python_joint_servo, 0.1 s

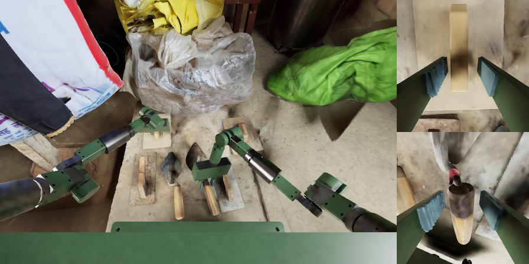R joints 134 -94 -139 -50 46 90 19, 454 -36 30, -24 18 -96, 29 -92 -24, 54. L joints -124 -94 135 -46 -7 60 -46, 745 223 37, 33 3 -94, 8 -100 0, 46. Torso joints 140. Base. Camera 142 -1 875, 58 0 -81, 0 -100 0
right.servo_j([2.335, -1.640, -2.418, -0.875, 0.799, 1.569, 0.329])
right.gripper.move(0.054)
left.servo_j([-2.163, -1.645, 2.363, -0.796, -0.123, 1.052, -0.800])
left.gripper.move(0.046)
torso.move(0.140)
base.move(0.000, 0.000, 0.000)

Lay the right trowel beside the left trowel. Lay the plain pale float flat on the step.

right.servo_j([2.335, -1.641, -2.418, -0.872, 0.799, 1.569, 0.328])
right.gripper.move(0.053)
left.servo_j([-2.163, -1.646, 2.363, -0.795, -0.123, 1.052, -0.800])
